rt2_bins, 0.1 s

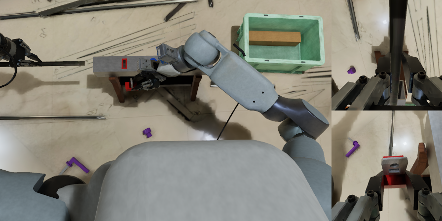R 336 137 306, -17 73 -66, 98 9 -16, 28. L 419 466 319, 0 -25 -97, 100 1 0, 14. Camera 101 26 1196, 16 0 -99, -2 -100 0

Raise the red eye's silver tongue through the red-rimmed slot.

0 140 144 132 128 122 125 255 128 128 128 128 128 128 255
